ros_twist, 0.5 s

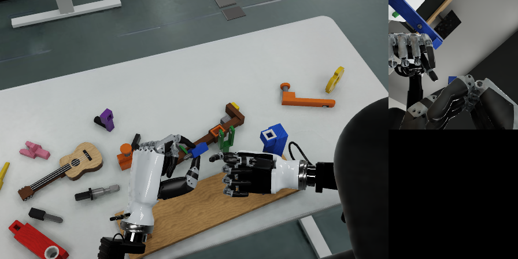R 354 27 212, 27 67 69, 57 46 -68, 33, tips -46 122 179, -51 176 197, -52 124 145, -72 130 134, -91 136 124. L 364 69 241, 11 -98 18, 72 21 67, 13, tips 52 117 185, 55 168 195, 55 125 144, 76 130 135, 96 133 126. Camera -14 172 858, 56 -15 -82, -26 -97 0

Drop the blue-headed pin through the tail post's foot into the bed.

right_twist: {linear: {x: 0.016, y: 0.012, z: 0.002}, angular: {x: 0.03, y: 0.04, z: 0.01}}
right_gripper: {position: 0.038}
right_thumb: {thumb_x: 0.000, thumb_y: 0.000, thumb_z: 0.000}
right_index: {index_x: 0.000, index_y: 0.000, index_z: 0.000}
right_middle: {middle_x: 0.000, middle_y: 0.000, middle_z: 0.000}
right_ring: {ring_x: 0.000, ring_y: 0.000, ring_z: 0.000}
right_little: {little_x: 0.000, little_y: 0.000, little_z: 0.000}
left_twist: {linear: {x: 0.000, y: 0.000, z: 0.000}, angular: {x: 0.00, y: 0.00, z: 0.00}}
left_gripper: {position: 0.000}
left_thumb: {thumb_x: 0.000, thumb_y: 0.000, thumb_z: 0.000}
left_index: {index_x: 0.000, index_y: 0.000, index_z: 0.000}
left_middle: {middle_x: 0.000, middle_y: 0.000, middle_z: 0.000}
left_ring: {ring_x: 0.000, ring_y: 0.000, ring_z: 0.000}
left_little: {little_x: 0.000, little_y: 0.000, little_z: 0.000}
